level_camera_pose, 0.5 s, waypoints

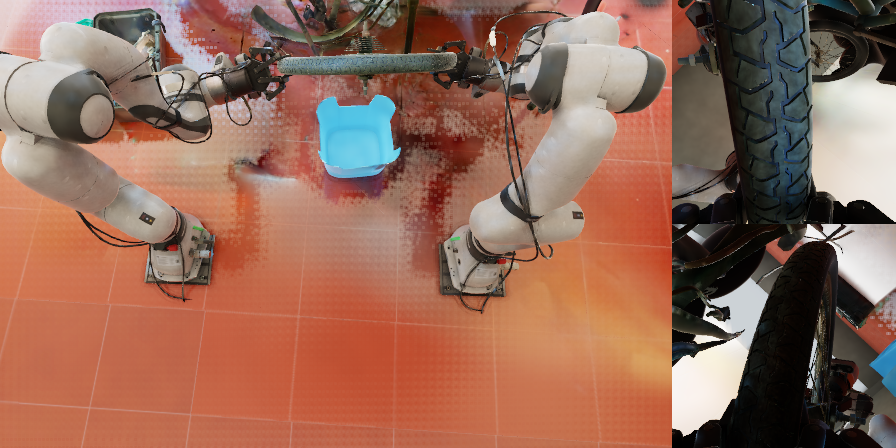R 285 951 740, -97 -9 22, -22 67 -71, 43. L -112 838 630, 95 -28 14, -29 -63 72, 40. Camera 1201, 1 97 23, 100 -1 0
R571738435403491522478567429043 L472709407595472514471437572040

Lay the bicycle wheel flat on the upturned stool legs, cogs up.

R570737412404477515474594477004 L470728377595471491474408529002
